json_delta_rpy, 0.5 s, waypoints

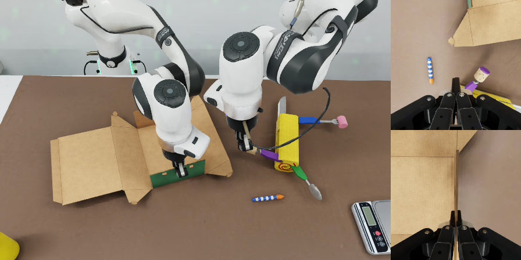R 614 -88 81, -2 1 -100, 94 33 -1, 4. L 599 92 195, -1 13 -99, -99 -15 -1, 0. Camera 1064 -33 896, -59 -1 -81, -1 100 0

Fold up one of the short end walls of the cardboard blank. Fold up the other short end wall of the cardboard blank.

{"right": {"position": {"x": -59.7, "y": 6.4, "z": 3.0}, "rotation": {"roll": 0.0, "pitch": -1.5, "yaw": 27.0}, "grip": 0.00}, "left": {"position": {"x": -13.6, "y": 18.2, "z": 0.6}, "rotation": {"roll": 2.1, "pitch": 1.3, "yaw": -0.2}}}
